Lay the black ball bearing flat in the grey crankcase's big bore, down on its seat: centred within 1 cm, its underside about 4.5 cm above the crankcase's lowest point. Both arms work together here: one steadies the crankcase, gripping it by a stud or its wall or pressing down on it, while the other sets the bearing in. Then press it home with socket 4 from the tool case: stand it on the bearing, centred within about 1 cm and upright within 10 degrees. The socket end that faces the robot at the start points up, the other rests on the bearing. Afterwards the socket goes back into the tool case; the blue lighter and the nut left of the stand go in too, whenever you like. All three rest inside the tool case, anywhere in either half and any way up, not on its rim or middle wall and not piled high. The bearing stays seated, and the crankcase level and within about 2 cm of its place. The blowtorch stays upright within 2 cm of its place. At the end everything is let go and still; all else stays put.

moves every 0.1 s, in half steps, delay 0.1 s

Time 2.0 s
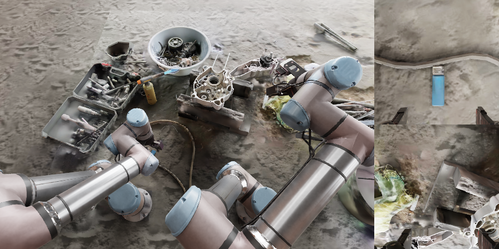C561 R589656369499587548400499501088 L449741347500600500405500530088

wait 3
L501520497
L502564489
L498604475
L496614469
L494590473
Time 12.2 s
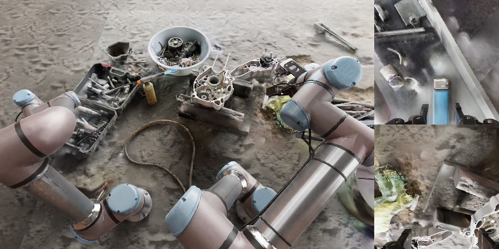C561 R589656369499587548400499501088 L320748377500600500421500438036

L501462502
L501474502
L501484502
L501490502
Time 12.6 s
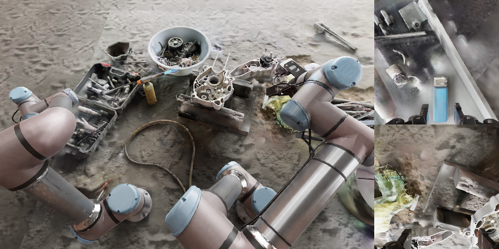C561 R589656369499587548400499501088 L320743377500600500421500438036

L501494502
L501496502
hold
hold
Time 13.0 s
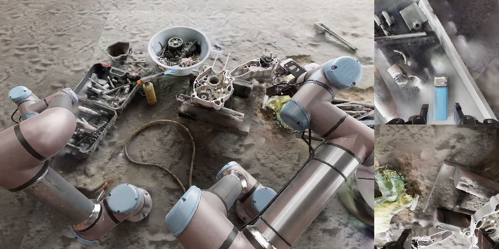C561 R589656369499587548400499501088 L320742377500600500421500438036

hold
L514500510500506500500
L555498541502524499500
L619496580504552499500
L694494619507584500500
L675494604507576500500
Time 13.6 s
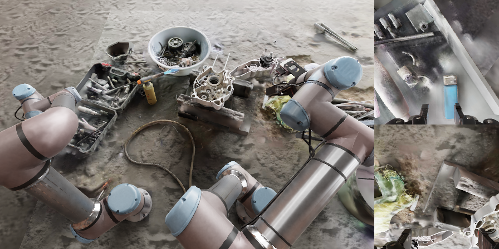C561 R589656369499587548400499501088 L326742382500600501416501446036

L731494617509598499500
L782494615512616500500
L737496589509598499500
L782496582511614498500
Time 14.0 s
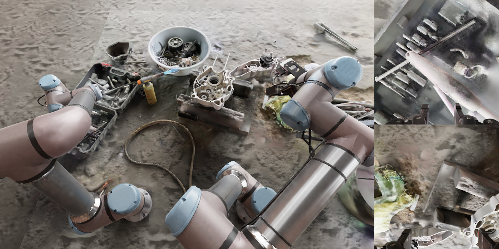C561 R589656369499587548400499501088 L353741396501600504402502483036

L710498552509586499500
L750496543511600498500
L773498528511610498500
L723498517509590499500
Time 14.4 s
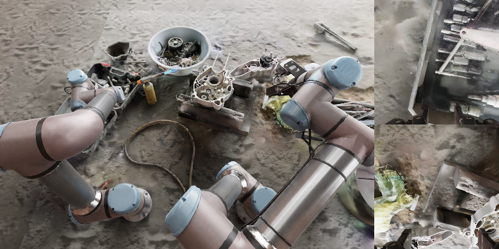C561 R589656369499587548400499501088 L382740405504600508403502524036

L728500502509594499500
L703500490509586499500
L668500484508572497500
L619502485506550498500
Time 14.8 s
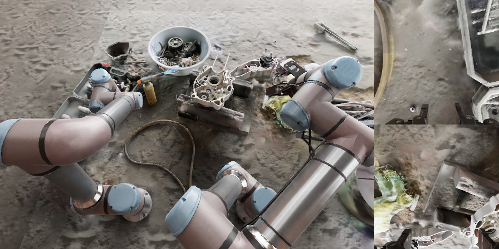C561 R589656369499587548400499501088 L410739406508599509420501560036

L572502489503532498500
L539502494502516499500
L518502495500508500500
L508502497
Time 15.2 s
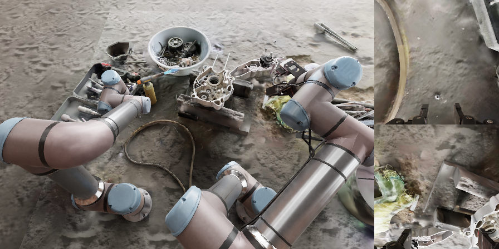C561 R589656369499587548400499501088 L421739405510599510431500572036

L503502498
hold
hold
hold
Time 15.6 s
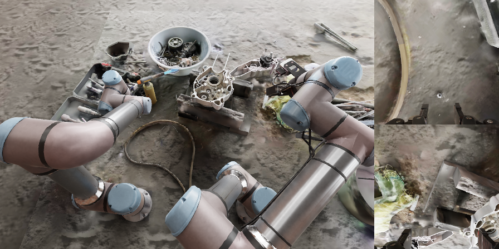C561 R589656369499587548400499501088 L422739404510599509432500573036

L502524503
L507572510
L513618513
L515628512
L510604508
L508570505
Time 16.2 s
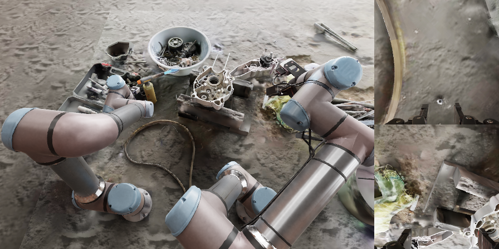C561 R589656369499587548400499501088 L423748406510599509432500573036

L504538502
L501520502
L501510502
L500504500
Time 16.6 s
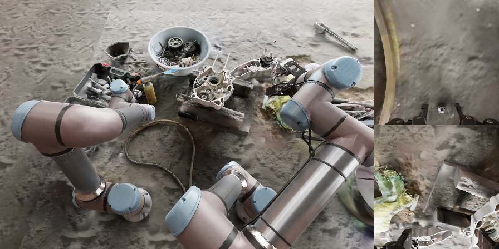C561 R589656369499587548400499501088 L424756406510599509432500573036

hold
hold
hold
hold
L500498500500500500464
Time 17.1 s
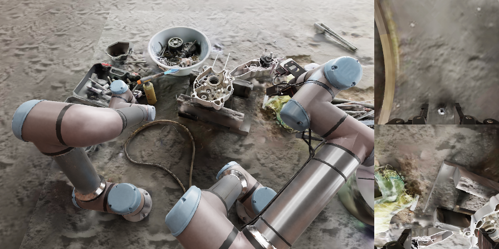C561 R589656369499587548400499501088 L424757406510599509432500573036

L500498500500500500464
L500498500500500500464
hold
L500498500500500500476
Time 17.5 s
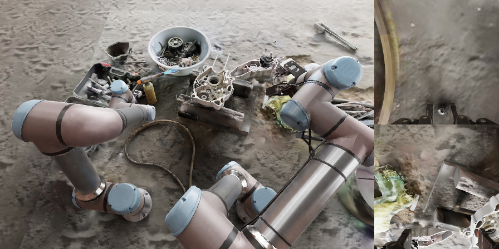C561 R589656369499587548400499501088 L424757406510599509432500573024

L501498502500500500491
L498486501500500500491
L497476499500500500491
L496464498
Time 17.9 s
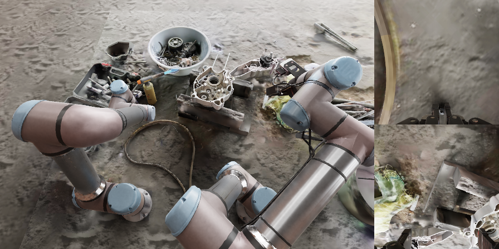C561 R589656369499587548400499501088 L424757406510599509432500573009

L496466498
L496474498
L497484499
L498492501
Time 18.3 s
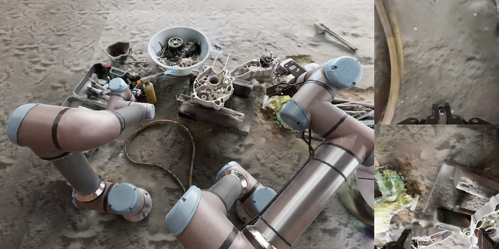C561 R589656369499587548400499501088 L424753405510599509432500573009

L498496501
hold
hold
hold
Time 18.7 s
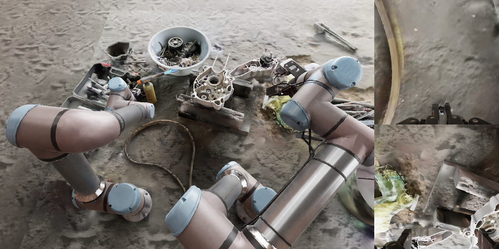C561 R589656369499587548400499501088 L424752405510599509432500573009

L498500501
L491498501500506500491
L481494503500512500491
L467488505499520503491
L453482504499528503491
L438476504499536503491
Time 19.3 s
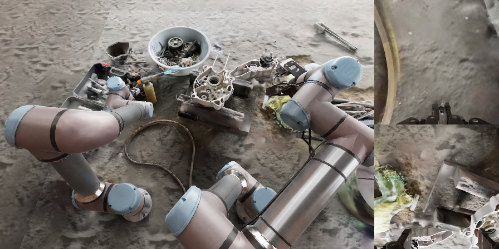C561 R589656369499587548400499501088 L421751406510599509435500576009

L427470505499542503491
L416464502499548503491
L407458501497552502491
L400454496497556502491
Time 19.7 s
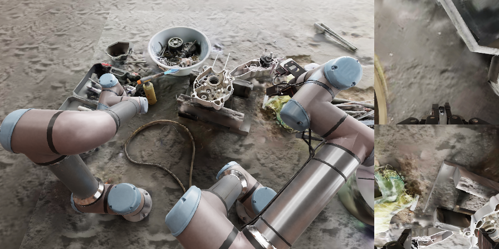C561 R589656369499587548400499501088 L413748407510599507448499586009

L395450492498558501491
L391448487498560501491
L392446484499562498491
L393446479499560498491
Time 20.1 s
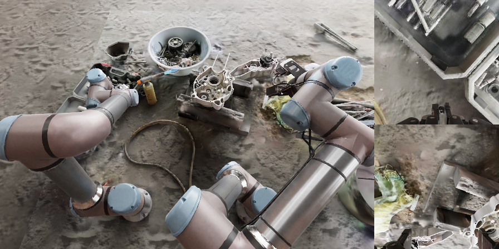C561 R589656369499587548400499501088 L401742406511599503470500595009

L397446477501558497491
L403448475501556497491
L409452473499552496491
L419456474499546496491
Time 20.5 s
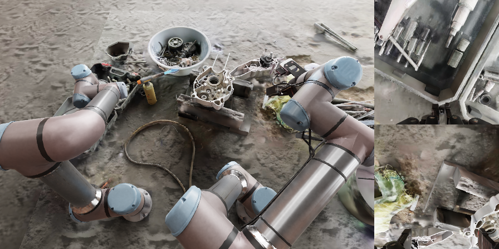C561 R589656369499587548400499501088 L388736403512599500494500600009

L432462475499540496491
L445468478501532497491
L460478483501522497491
L476486489502514499491
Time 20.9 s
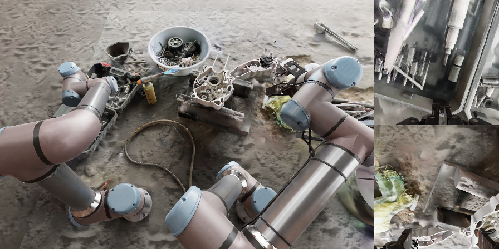C561 R589656369499587548400499501088 L379731401513599498512500599009

L487492494500508500491
L493496497
L497498499
hold
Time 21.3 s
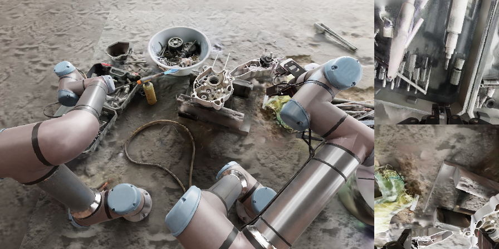C561 R589656369499587548400499501088 L377730400514599498516500599009

hold
L499528503
L499592503
L501652502
L502670496
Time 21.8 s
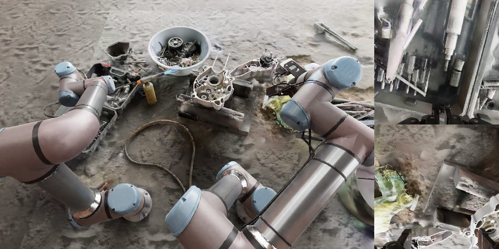C561 R589656369499587548400499501088 L377733400513599498517500599009

L501638494
L503592493
L502552496
L502528496
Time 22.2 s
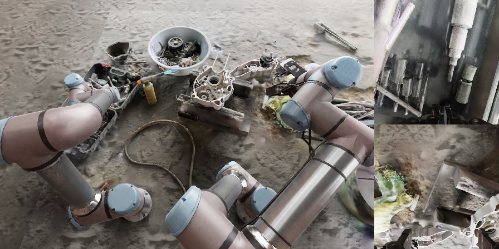C561 R589656369499587548400499501088 L377749400513599498517500599009

L501516497
L501510497
L502506499
hold
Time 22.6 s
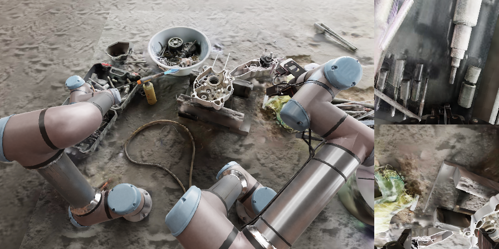C561 R589656369499587548400499501088 L377752400513599498517500599009

hold
hold
hold
hold
L500498500500500500514
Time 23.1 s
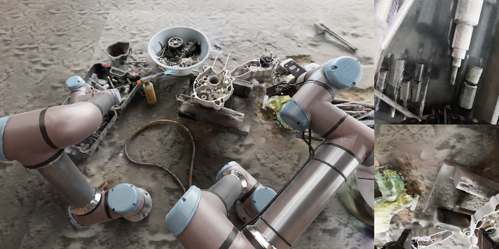C561 R589656369499587548400499501088 L377752399513599497516500599009

L500498500500500500509
L500486500500500500509
L500474500502500499509
L501462502
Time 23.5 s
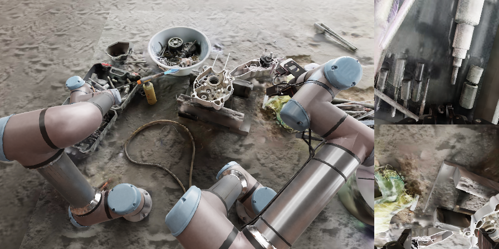C561 R589656369499587548400499501088 L377752399513599497516501599017

L499454503
L498460501
L498458501
L498456501
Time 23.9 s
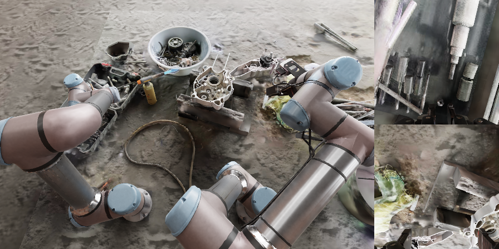C561 R589656369499587548400499501088 L377748399514599498516500599018

L498454501
L498450501
L498460501
L498470501
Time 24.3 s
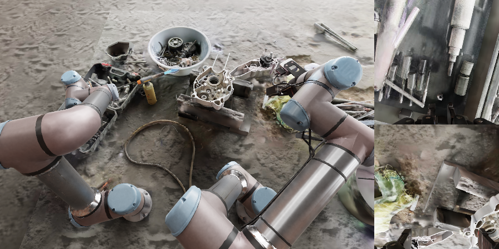C561 R589656369499587548400499501088 L377743399514599498516500599018

L498482501
L498490501
L498494501
L498496501
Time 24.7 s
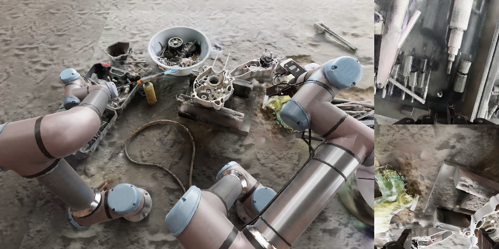C561 R589656369499587548400499501088 L377740399514599498516500599018

hold
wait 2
R502498506
R504496524500500507500
R506494553499500513500
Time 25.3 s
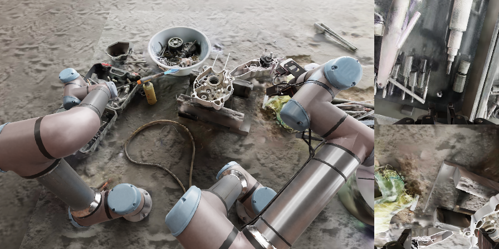C561 R589656369499587548400499501088 L377739399514599498516500599018

R508492590500502522500
R507494629498502530500
R505502669496504538500
R499516704493504545500
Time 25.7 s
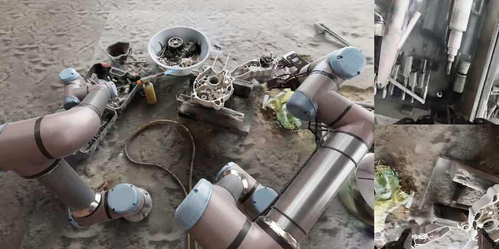C561 R590655378492587548400491501088 L377739399514599498516500599018

R486538736491504551500
R471564760487506556500
R472560707488504544500
R457584716484504546500
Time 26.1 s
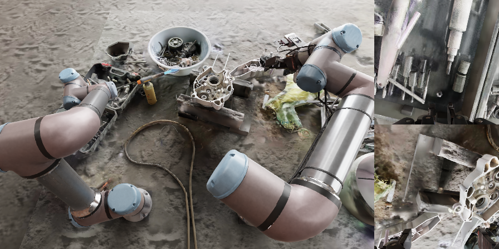C561 R590658404476586545404471504088 L377739400514599498516500599018

R438610724480506546500
R446594678483504537500
R424620692480504539500
R407644694476504540500
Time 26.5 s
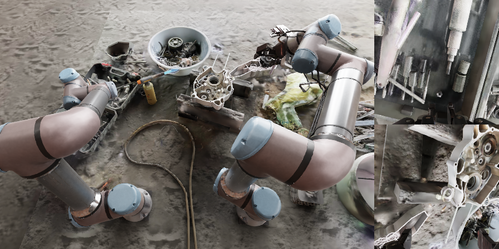C561 R584669429461583540412454508088 L377739400514599498516500599018

R421620654480504532500
R403642659476504532500
R391656652476504532500
R381670647473504532500
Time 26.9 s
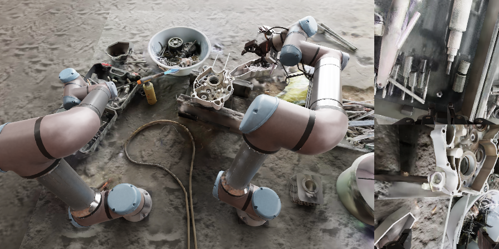C561 R574685450450580533419443515088 L377739400514599498516500599018

R403638611479502526500
R406632594479502523500
R416614573481502519500
R432592556485502514500
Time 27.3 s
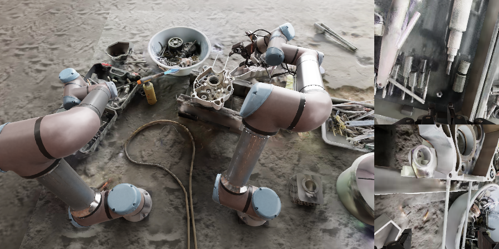C561 R562702465441576526427436521088 L377739400514599498516500599018

R451564539489502509500
R470540524494500506500
R484522513
R493512507
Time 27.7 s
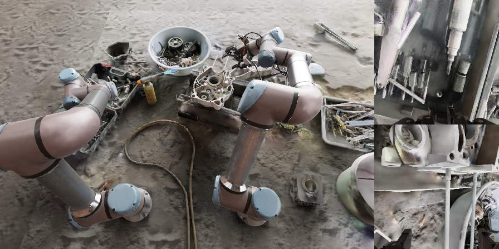C561 R555711470437575523430433525088 L377739399514599498516500599018

R497506502
R498502501
hold
hold
